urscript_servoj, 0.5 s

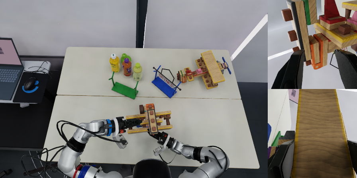R joints -59 -63 96 -20 -36 11 -41, 249 -11 148, 46 88 5, -11 0 99, 63. L joints -76 87 -34 -10 -20 -47 -44, 236 46 346, 24 -91 -35, 12 38 -92, 37. Camera 41 49 1048, 44 2 -90, 2 -100 -2
servoj([-1.0289, -1.0941, 1.6807, -0.3522, -0.6222, 0.1947, -0.7191]) # right
rq_move(58) # right
servoj([-1.3194, 1.5175, -0.6021, -0.1809, -0.3528, -0.8143, -0.7728]) # left
rq_move(140) # left

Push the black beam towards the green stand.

servoj([-0.9661, -0.9742, 1.6281, -0.2805, -0.5213, -0.0094, -0.7737]) # right
rq_move(105) # right
servoj([-1.3127, 1.4663, -0.6326, -0.1693, -0.4577, -0.7188, -0.7503]) # left
rq_move(143) # left
